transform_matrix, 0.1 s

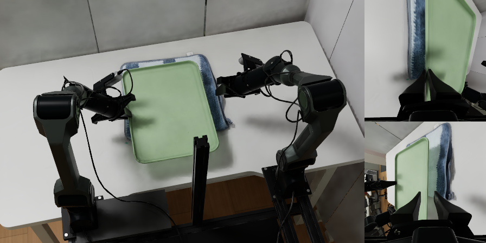R 282 -169 151, 32 56 -76, 2 -81 -59, 30. L 297 138 90, 14 -56 -82, 1 -82 57, 5. Camera -571 127 1398, 52 -10 -85, -19 -98 0
right matrix: 0.948 0.020 0.318 0.282 -0.172 -0.808 0.563 -0.169 0.268 -0.589 -0.763 0.151; gripper: 0.030
left matrix: 0.990 0.015 0.140 0.297 0.091 -0.824 -0.559 0.138 0.107 0.566 -0.817 0.090; gripper: 0.005

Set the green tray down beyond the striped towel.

right matrix: 0.950 0.002 0.312 0.287 -0.184 -0.804 0.566 -0.170 0.252 -0.595 -0.763 0.143
left matrix: 0.987 0.008 0.162 0.307 0.102 -0.810 -0.577 0.128 0.127 0.586 -0.800 0.100; gripper: 0.000
